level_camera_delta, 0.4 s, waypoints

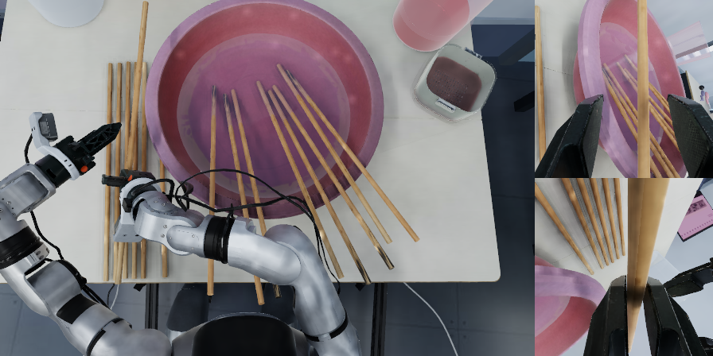R -202 667 149, -46 71 53, -84 -54 -2, 10. L -229 640 222, 60 33 73, 59 -80 -12, 46. Camera 859, 7 97 21, 100 -7 0

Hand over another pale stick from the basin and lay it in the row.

R500498502500500500490 L538511531503501503500
